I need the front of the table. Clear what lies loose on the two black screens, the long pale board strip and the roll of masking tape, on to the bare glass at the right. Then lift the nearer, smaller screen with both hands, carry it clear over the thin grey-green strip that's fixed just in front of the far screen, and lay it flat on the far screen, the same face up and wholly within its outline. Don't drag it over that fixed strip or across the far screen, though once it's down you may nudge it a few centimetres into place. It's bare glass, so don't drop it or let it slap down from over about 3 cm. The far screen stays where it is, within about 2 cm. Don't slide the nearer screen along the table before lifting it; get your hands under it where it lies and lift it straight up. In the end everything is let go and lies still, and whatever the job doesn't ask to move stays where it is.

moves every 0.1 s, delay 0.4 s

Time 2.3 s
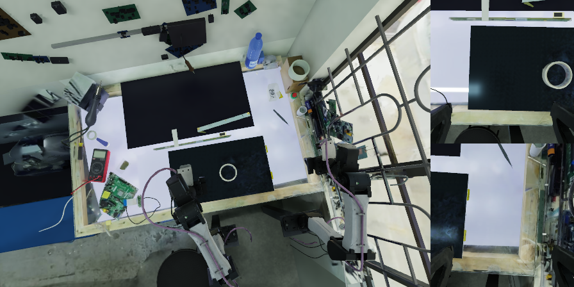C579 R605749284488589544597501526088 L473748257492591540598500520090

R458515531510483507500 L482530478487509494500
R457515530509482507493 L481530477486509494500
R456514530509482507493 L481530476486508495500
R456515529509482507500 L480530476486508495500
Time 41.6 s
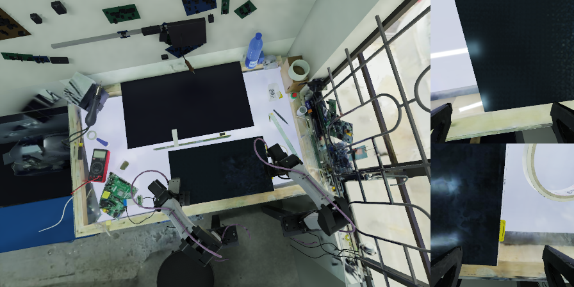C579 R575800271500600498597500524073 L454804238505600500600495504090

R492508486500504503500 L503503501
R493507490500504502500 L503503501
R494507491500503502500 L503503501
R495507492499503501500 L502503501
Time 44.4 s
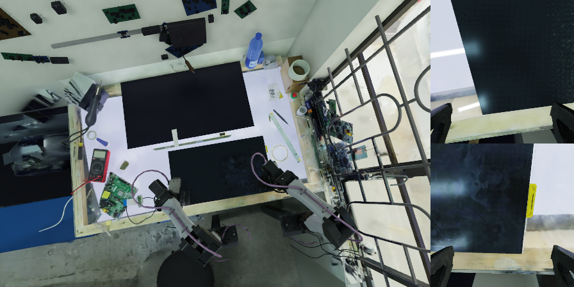C579 R570804258496600499599504517089 L455805239505600500600495505090

R501502499
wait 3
R499511497 L499509498
R498520495 L498518495
R498523495 L498522496
R498521499 L496520498
R496515504 L493514502
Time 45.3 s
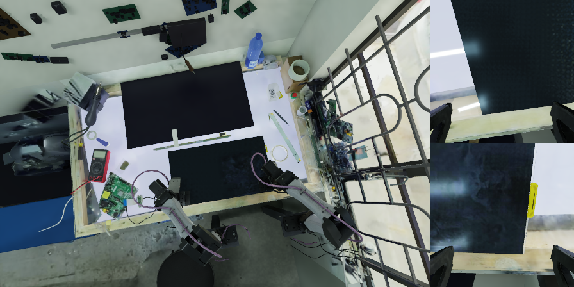C579 R570805257496600499599504516089 L455805239505600500600495505090

R496512505502501502500 L493510502
R497510504 L493508502
R498509503 L495507500
R499509503 L495508500
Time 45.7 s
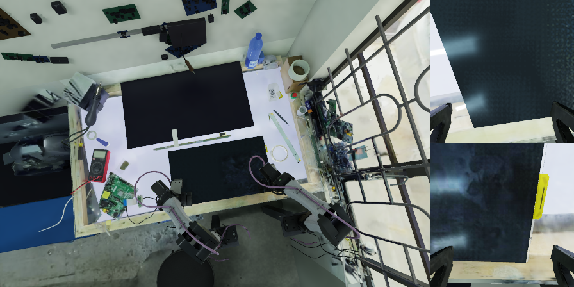C579 R570811255497600497599503517089 L456812237507600499600493505090

R499509502 L495510500
R496506500 L503510498499501499500
R493504498499500501500 L509509496499501497500
R492503494497500500500 L519508492497501494500
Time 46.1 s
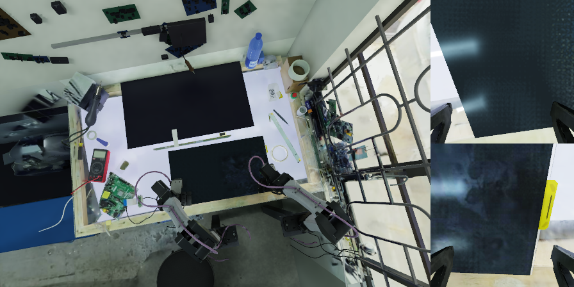C579 R569814256496600499599504516089 L456814238506600499600494505090

R490501490495500500500 L529507488495500492500
R481499493496500504500 L533508488495501489500
R474497497496499509500 L538508486495501485500
R478497499497499509500 L536507486495500485500
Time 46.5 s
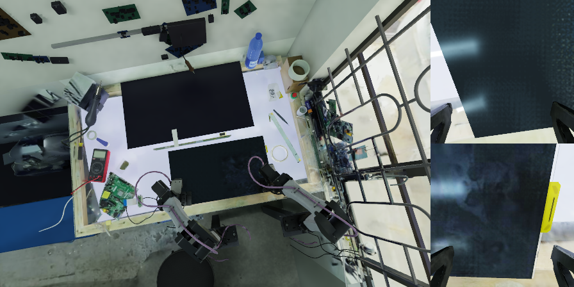C579 R569815256497600499599503516089 L456814238506600500600494505090

R476496503498499511500 L539508485495500482500
R472495504499499513500 L543508484495500481500
R468494505500498515500 L545509483494501479500
R469494505500498514500 L545509483494501479500
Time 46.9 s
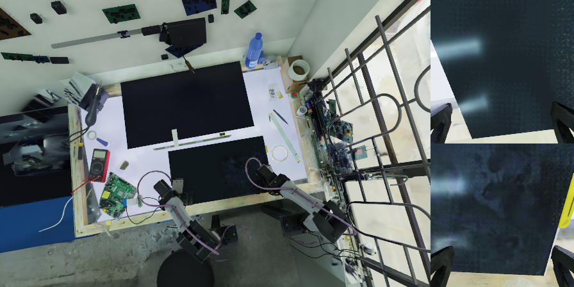C579 R566815254495600497598505517089 L457814238504600499600496504090

R468493506500498514500 L547509482494501478500
R465492507501498516500 L549509481494500477500
R462491507501497517500 L551509481494500477500
R460490507501497518500 L552509480493501476500
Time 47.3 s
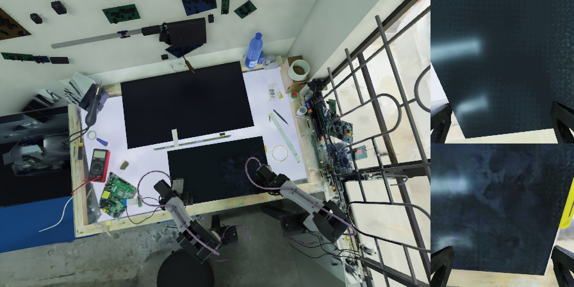C579 R565814253493600496598507517089 L457814238504600499600496505090

R457489508501497520500 L553508481494500475500
R454488508501497521500 L554508481494500475500
R455488508501497521500 L555508480493501474500
R455488508501497521500 L554508481494500475500
R455488508501497521500 L554508481494500475500
R455488508501497521500 L554508481494501475500
R455488508501496521500 L554508481494500475500
R455488508501497521500 L554508481494500475500
R455488508501496521500 L554508481494500475500
R455488508501496521500 L554508481494501475500
R453487511503496520500 L553507482494501475500
R450486515505496520500 L553506482494501475500
R451484517506497519500 L553506482494500475500
R451483518507497518500 L554507481494501475500
R452480517507496517500 L554507481494501475500
R452477517507496517500 L554507481494501475500
R453475517506496518500 L553507482494501475500
R452474517506496519500 L553507481494501475500
R451473518507496519500 L554507481494501475500
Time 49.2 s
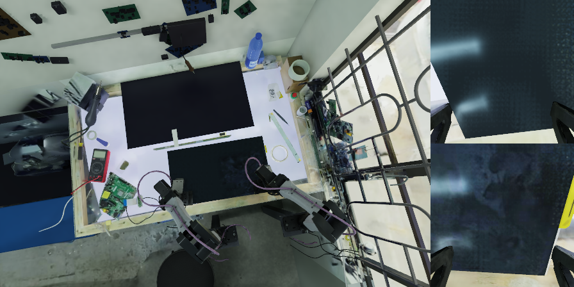C579 R565814254495600497599506516090 L457814238504600499600496505090

R451472518508496520500 L554507481494501475500
R450473518508496520500 L554507481494501475500
R449475519508496521500 L553506482494501475500
R449475519508496521500 L553506482494501475500
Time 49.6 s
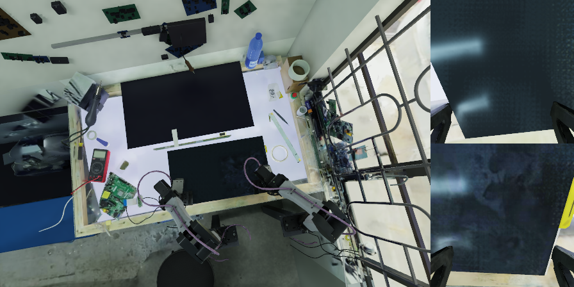C579 R565813253497600497599504516090 L457814238504600499600496505090

R449475519508496522500 L553507481494501475500
R449476519508496522500 L555507480494500475500
R449476519508496522500 L555507480494501475500
R449476519508496522500 L553507481494501475500
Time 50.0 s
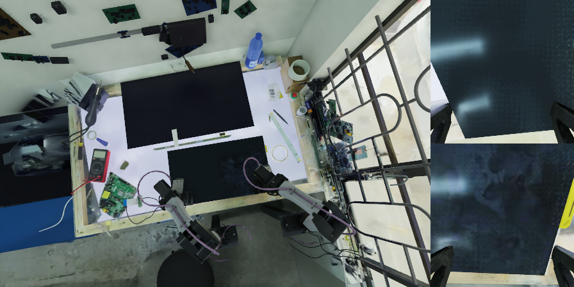C579 R565813253498600497599503516090 L457814238504600499600496505090

R449476519508496522500 L553506482494501475500
R449476519508496522500 L553506482494501475500
R449476519508496522500 L554507481494501475500
R449476519508496522500 L554507481494501475500
R449474519508496522500 L555503484496501472500
R448472518508496523500 L556498488498501469500
R448472519508496523500 L557497489498501469500
R447472519508496523500 L556494491499501470500
R447471517505496523500 L554494494504502473500
R447470514503495524500 L551494498508502475500
R447470513501495524500 L552493498510502475500
R447472512500496525500 L552491498511503475500
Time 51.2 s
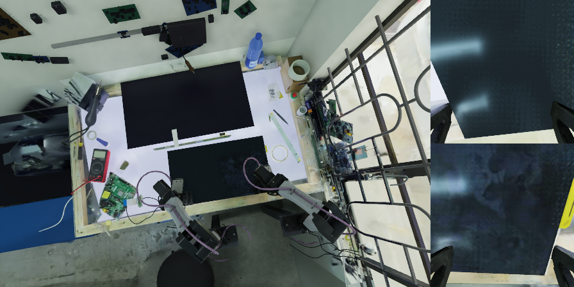C579 R565813253498600497599502516090 L457814238506600500600495505090

R447473512499496525500 L552490498511503475500
R447474513499496525500 L552488498510503476500
R446476513500495525500 L552487501515504475500
R445477514502495526500 L553487505521504474500
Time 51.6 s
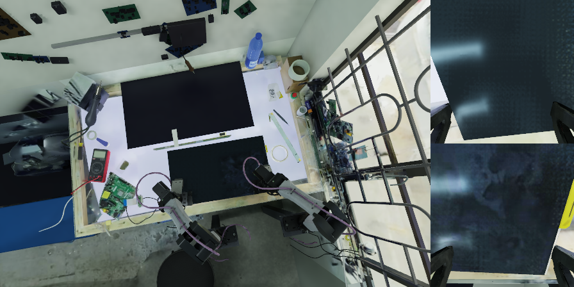C579 R565811253499600496599502516090 L457814238506600504600493506090

R444479513502495526500 L552489505519504474500
R444479514503495526500 L552489505520504474500
R443479514503495527500 L553488505521504474500
R443479514503495527500 L553488502523503473500
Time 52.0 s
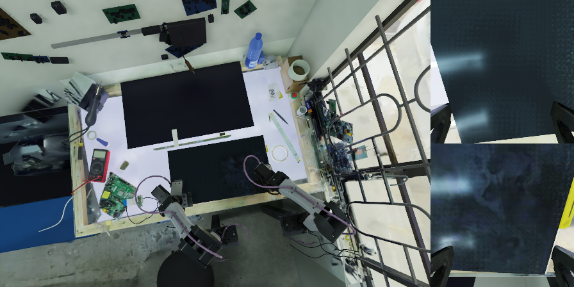C579 R565809254499600493599502515090 L457813238508599513599491507090

R443479514503495527500 L554488500522502473500
R443479514503495527500 L554489501517504474500
R444479514503495526500 L554489502513505476500
R444479514503495526500 L554489503509506476500
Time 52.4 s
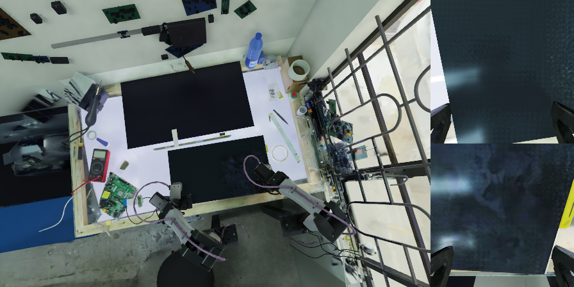C579 R565809254499600493599502515090 L457812239510596528599488507090

R444479514503495526500 L554489502508506476500
R443479515503495527500 L554490502507506476500
R443479515503495527500 L554490501507506476500
R443479515503495527500 L554490501507506476500
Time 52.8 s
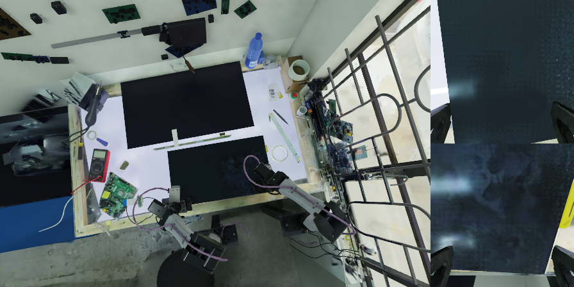C579 R565809253499600493599502515090 L457812238511592538599485507090

R443479514503495527500 L554490501507506476500
R443480515504495526500 L553491499502501476500
R443481515504495526500 L553493498498496476500
R442487519506495529500 L552492501503495474500
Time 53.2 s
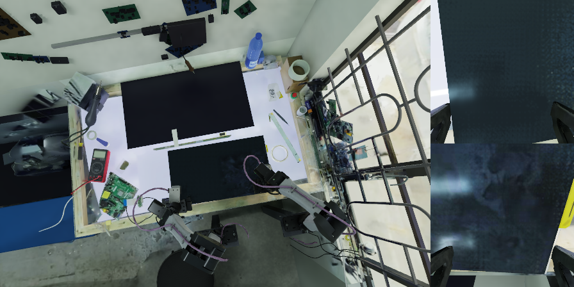C579 R565809253499600493599502515090 L457812238511591539599485506090

R440493523509495531500 L551492503508496473500
R440495522509495531500 L552491502510497472500
R441494519508494532500 L552488502512498472500
R441487518508494532500 L555484500511498470500
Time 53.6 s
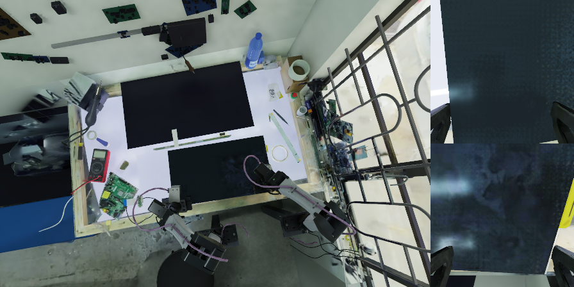C579 R565809253499600493599502515090 L457811239511591540598485509090

R442483517507494532500 L558481498510498469500
R442482515506494531500 L558478499509499465500
R443483513505494530500 L558476499508501462500
R446483510504492529500 L556475501509500459500
